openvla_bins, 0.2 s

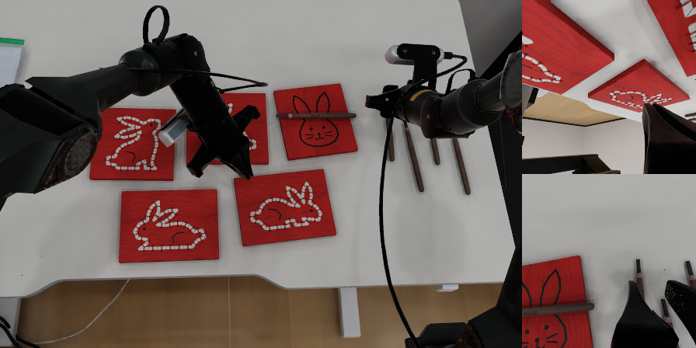R 242 -135 934, -7 -25 97, 100 4 8, 34. L -29 -4 851, 41 68 60, 64 -69 35, 0. Camera 851, 9 -37 -92

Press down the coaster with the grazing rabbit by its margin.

127 126 137 128 128 128 90 127 133 138 128 128 128 0
